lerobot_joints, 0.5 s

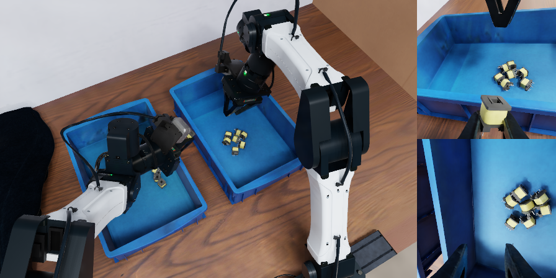R joints -11 122 110 -79 -21 -10, 412 -272 151, 7 36 -93, -1 -93 -36, 25. L joints -33 123 74 22 37 24, 402 -144 131, 25 -89 -37, -97 -22 -13, 15. Camera -16 12 834, 47 -24 -85, -46 -89 0
{"right_j1.pos": -10.6, "right_j2.pos": 121.6, "right_j3.pos": 109.6, "right_j4.pos": -78.6, "right_j5.pos": -21.4, "right_j6.pos": -9.9, "right_grip.pos": 27, "left_j1.pos": -33.2, "left_j2.pos": 122.7, "left_j3.pos": 74.1, "left_j4.pos": 21.9, "left_j5.pos": 37.3, "left_j6.pos": 24.2, "left_grip.pos": 17}

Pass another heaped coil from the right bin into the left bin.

{"right_j1.pos": -6.8, "right_j2.pos": 115.4, "right_j3.pos": 97.5, "right_j4.pos": -71.2, "right_j5.pos": -11.2, "right_j6.pos": 7.3, "right_grip.pos": 27, "left_j1.pos": -26.3, "left_j2.pos": 116.5, "left_j3.pos": 67.4, "left_j4.pos": 12.4, "left_j5.pos": 33.3, "left_j6.pos": 36.7, "left_grip.pos": 9}
